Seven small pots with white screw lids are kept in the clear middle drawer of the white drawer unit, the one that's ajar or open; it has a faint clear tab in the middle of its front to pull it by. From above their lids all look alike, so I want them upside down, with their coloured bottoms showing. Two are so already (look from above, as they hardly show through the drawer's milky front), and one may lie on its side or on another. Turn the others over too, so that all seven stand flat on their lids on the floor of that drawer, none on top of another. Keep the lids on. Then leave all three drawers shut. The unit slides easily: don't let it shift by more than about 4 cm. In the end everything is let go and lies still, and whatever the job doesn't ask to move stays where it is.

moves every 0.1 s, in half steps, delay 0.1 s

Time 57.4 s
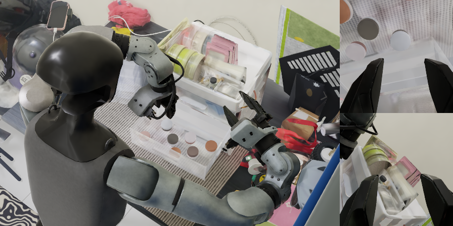C553 R535696407448486585566431529043e532694339 L497738427505600505437500577042e453681435

L502496498
L502496500
L502496500
hold
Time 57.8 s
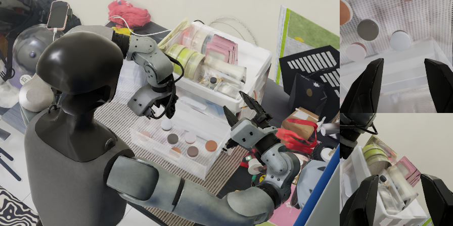C553 R535696407448486585566431529043e532694339 L497738427505600505437499578042e453681435

hold
hold
hold
L502516500
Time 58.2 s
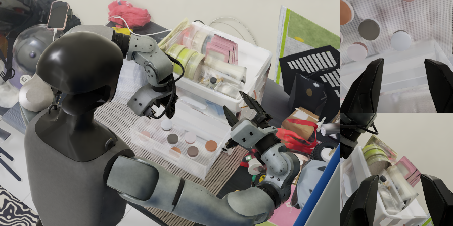C553 R535696407448486585566431529043e532694339 L497738427505600504437500578042e453681435

L502532498
L504558502
L503576506
L503572508
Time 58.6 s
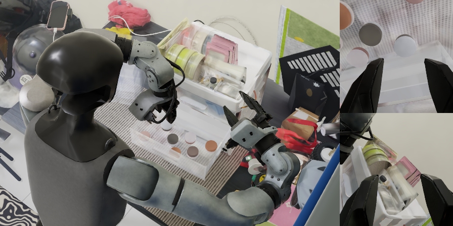C553 R535696407448486585566431529043e532694339 L498744426506600503438501579042e454683434

L501562510
L499544508
L497530506
L497512506
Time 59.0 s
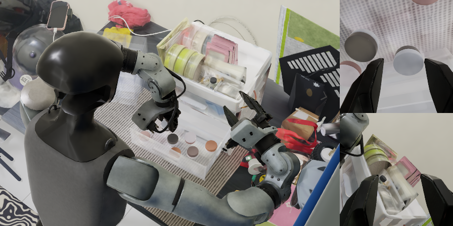C553 R535696407448486585566431529043e532694339 L499752427506600504438501578042e456689433

L496504504
L496502502
L496502500
L496504500
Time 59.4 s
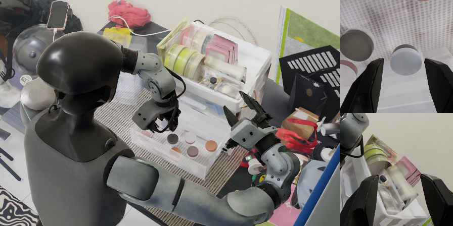C553 R535696407448486585566431529043e532694339 L499753427506600504437501578042e456689433

L498504500
L498504500502502500476
L496502500502502500476
L496502500502500500486
